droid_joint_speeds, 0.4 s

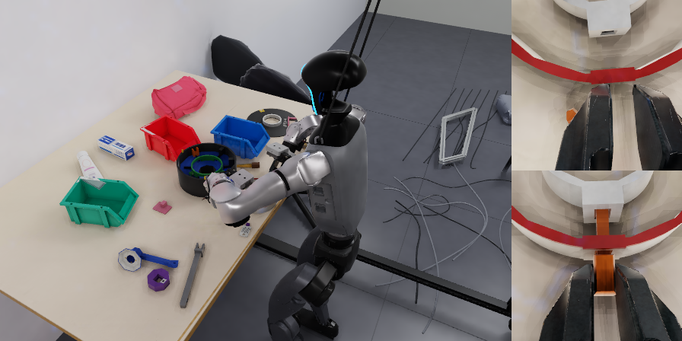R joints -24 -63 35 -34 29 35 39, 192 -53 19, 10 71 -69, 99 -12 2, 10. L joints -65 73 -74 -17 -28 16 -49, 205 106 19, -11 -50 -86, -97 22 0, 12. Camera -285 827 881, 40 -66 -64, -85 -52 0

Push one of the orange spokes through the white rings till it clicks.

[0.00, 0.00, 0.00, 0.00, 0.00, 0.00, 0.00, 1.00, -0.01, -0.04, 0.01, -0.05, -0.01, 0.08, 0.03, 0.86]
